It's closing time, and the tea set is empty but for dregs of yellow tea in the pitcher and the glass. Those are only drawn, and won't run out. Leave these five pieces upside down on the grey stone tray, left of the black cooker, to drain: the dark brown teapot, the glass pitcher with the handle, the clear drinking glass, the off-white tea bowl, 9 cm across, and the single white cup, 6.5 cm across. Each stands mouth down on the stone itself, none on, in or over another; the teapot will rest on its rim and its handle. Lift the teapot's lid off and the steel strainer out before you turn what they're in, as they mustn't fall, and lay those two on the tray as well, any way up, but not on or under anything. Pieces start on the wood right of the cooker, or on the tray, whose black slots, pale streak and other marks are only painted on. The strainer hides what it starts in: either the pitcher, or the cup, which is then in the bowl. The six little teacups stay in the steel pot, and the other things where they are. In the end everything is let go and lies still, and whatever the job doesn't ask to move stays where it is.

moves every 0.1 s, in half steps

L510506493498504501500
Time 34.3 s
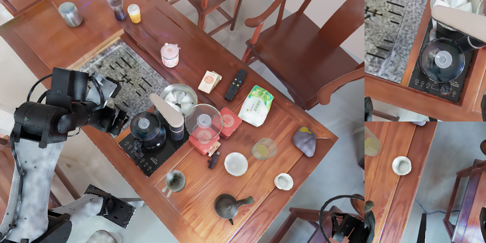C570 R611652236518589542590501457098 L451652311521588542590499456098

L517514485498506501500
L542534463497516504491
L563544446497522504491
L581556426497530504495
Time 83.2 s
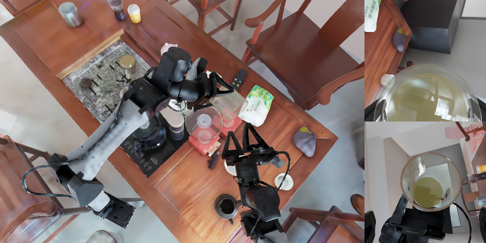C570 R542647297487489598475597508097 L533644321590543508542410505073

R524652468416482471500 L407546596527472527490
R526666453406478469460 L381564615530466537490
R524666441402476471460 L369574619531464545490
R526656427402474473467 L367580614531468549490
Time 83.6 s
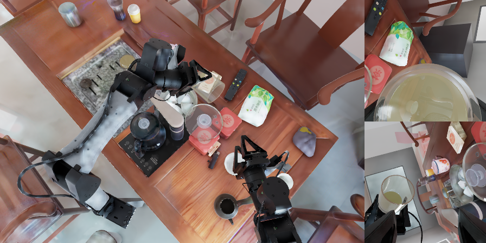C570 R548666291479532593490593466055 L515651339580552531555416499073

R528648412403474475486 L365588610530470552490
R534644394398472479493 L364598608528474555490
R538640378394472481500 L363606611525474559490
R541636363389472484500 L363612611522478563490
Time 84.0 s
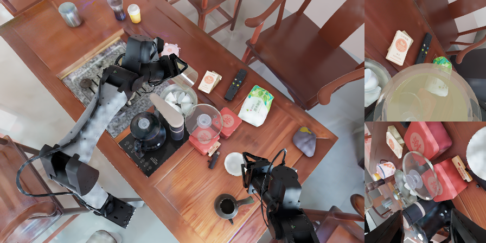C570 R554680280476568569505572431045 L496663356561563549573432497073

R539640351384472487500 L364614608521480565490
R539628342386474490500 L369618604521484563490
R540608339389474493500 L371620600521486563490
R533578356404478496500 L377628595516488564490
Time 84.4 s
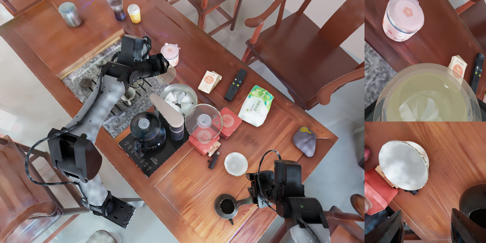C570 R560695265475591532516536408045 L480678369540571558588452498073

R526556373417480499500 L380634591514488564490
R515536401437486500500 L386640581512490564490
R511522423453490501500 L390644571511492562490
R507512443467496501500 L404630555507494555490
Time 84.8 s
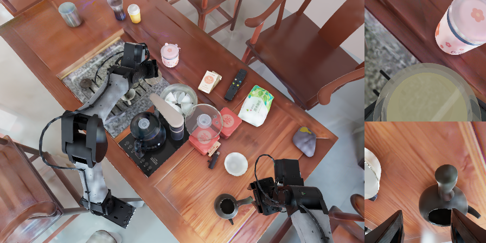C570 R563700254475597504524510404045 L464703382516577562598481499073

R505508457473498500500 L414612543505494547490
R505508466478500500500 L435586530506494535490
R504510469479502499500 L450568521506494526490
R505510470480502501500 L464558513504494518490
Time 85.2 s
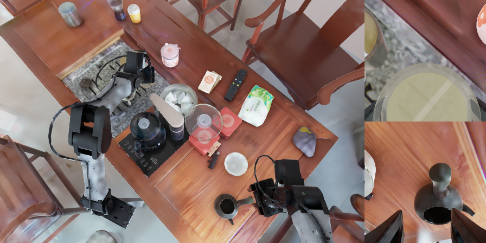C570 R563700252475597502525509404045 L458717386505577563600495498073

R505512470480502501500 L470554508504494512490
R504510473480502501500 L473546504500494509490
R503506479485502501500 L474538502500494509490
R499500485491500500500 L474526502499494507490
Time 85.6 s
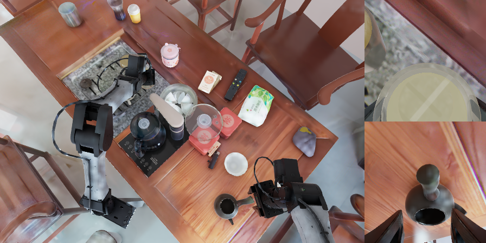C570 R564702250475597495524501403045 L458721387505576565600496498073

R500498491 L473520500497492508490
L474520497497492508490
L473522496496492509490
L474522497496494509490
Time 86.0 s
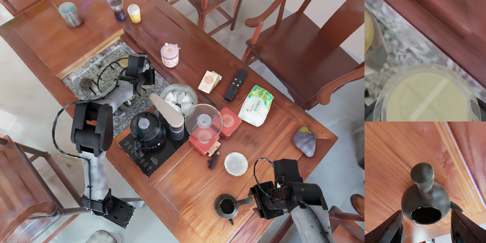C570 R564702249475596493524500403045 L457721387503576565600497499073

L476520496495494507490
L482516496496496504490
L489508496
L497504495
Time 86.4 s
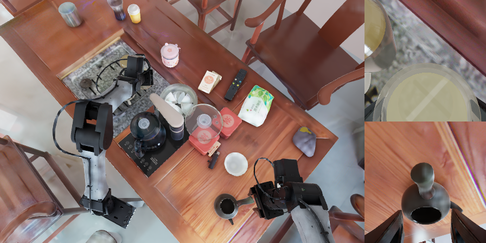C570 R564702249475596493524500403045 L454723387500576565600499501073

L502504495
L502502495
L502502495
L502502495
L502502495
L502502495
L502502495
L502502495
L502502495
R496510502 L502502495498500501517
R494518501 L502502495498500501517
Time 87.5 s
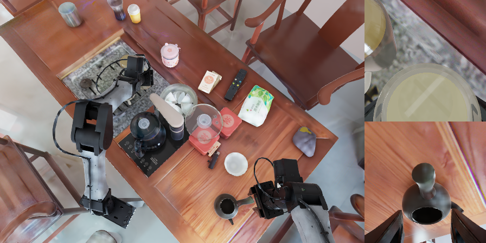C570 R564702249475597494524501403045 L454724387500577564600500501082

R486544498 L501502497498500501513
R480570492 L501496502
R477584489 L501480497
R475586495 L501466493
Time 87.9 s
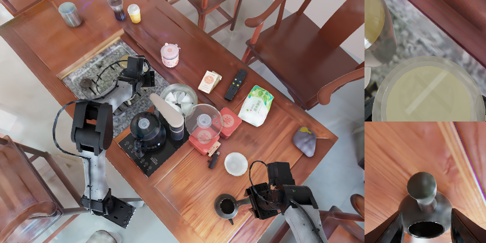C570 R562710248475597494525501403045 L454725386499578563600500501089

R480566501 L499434480503498496500
R486548503 L498402470504498494500
R492528502 L499376462502496486500
R494522496 L501368457498494479500
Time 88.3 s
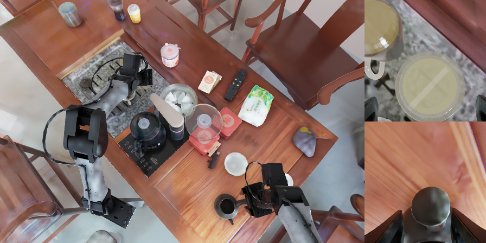C570 R560715250475597496525503403045 L453712381500577563600499501089

R495520489494500501500 L509366437490492467500
R495518485494500501500 L518364419483490457500
R494518483491500500500 L529356405479490450500
R494518483491500500500 L540348397478490446500
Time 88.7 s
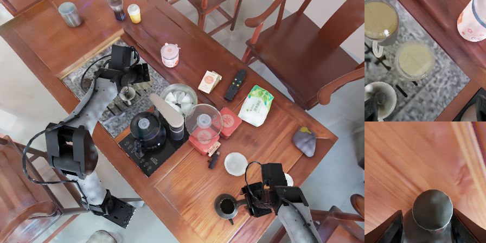C570 R560716249475597496525503403045 L456691370512580559598482505089

R496514487494500501460 L559360385472494445509
R497510490496502500460 L572376377467496443509
R498504496498502501476 L592400367461500444505
R498502496498502501476 L612412361455504442500
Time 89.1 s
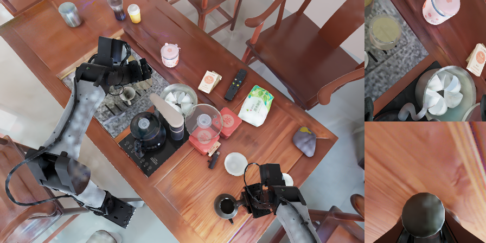C570 R560717248475597494525501403025 L465672354531581550590459511097

R498488496498500501476 L626424359448506441500
R500472496 L629428360444506441500
R497450499504496500490 L629440355434504444500
R495428503510490502490 L629446351426504445500
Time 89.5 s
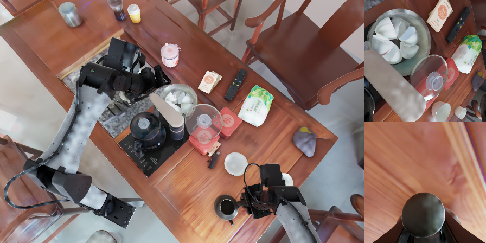C570 R560716247475597493525499403025 L484663335553580527578441520097

R488412521531476504490 L622448350417506450500
R483402538548464507490 L614450351412506454500
R474398555566450507490 L595458372419506462500
R463398574579442505490 L582474392423508471500
